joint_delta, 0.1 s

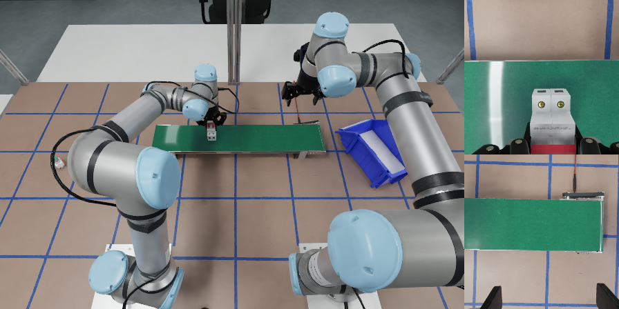R joints 92 -92 89 -94 -90 -1, 508 -228 297, 12 -1 -99, 3 -100 1, 87. L joints -103 -113 -90 -65 91 -14, 585 99 65, 0 0 -100, 1 -100 0, 37. Camera -106 10 956, 53 0 -85, 0 -100 0

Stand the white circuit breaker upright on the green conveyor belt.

L500497496509499500463
